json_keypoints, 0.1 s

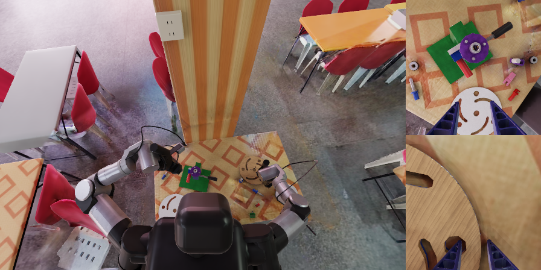R 366 -431 14, 10 -18 -98, -90 -44 -1, 28. L 348 106 388, 16 -36 -92, -69 -71 16, 35. Camera 37 -32 1314, 48 2 -88, 0 -100 -2
{"right": {"points": [354.1, -408.9, 131.2, 387.3, -420.5, 14.0, 344.4, -441.6, 13.7]}, "left": {"points": [328.4, 150.1, 498.2, 329.1, 86.9, 392.5, 366.9, 125.9, 383.8]}}

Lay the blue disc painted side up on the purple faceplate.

{"right": {"points": [354.1, -409.0, 130.3, 385.6, -421.5, 13.1, 346.2, -440.9, 12.8]}, "left": {"points": [328.1, 150.1, 498.0, 328.5, 86.5, 392.4, 367.0, 126.1, 383.6]}}
